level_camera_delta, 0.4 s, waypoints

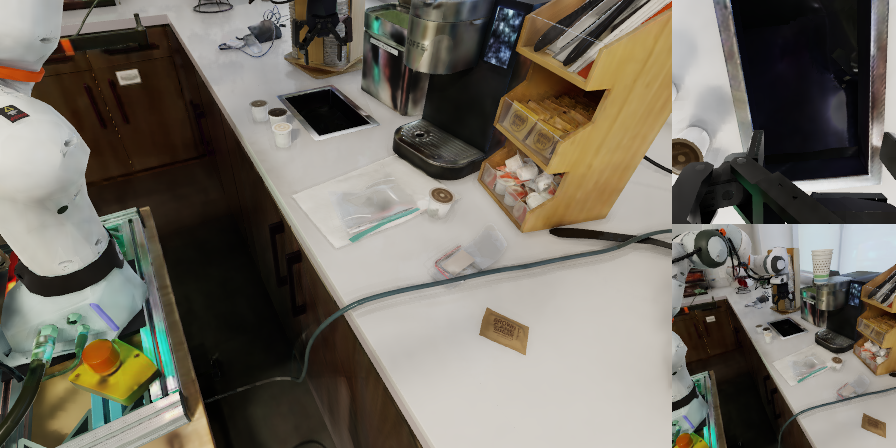R -34 353 1002, 0 100 0, 95 0 32, 83. Camera 483, 0 67 74, 100 0 0

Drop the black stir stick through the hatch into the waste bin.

R492493485500500500499
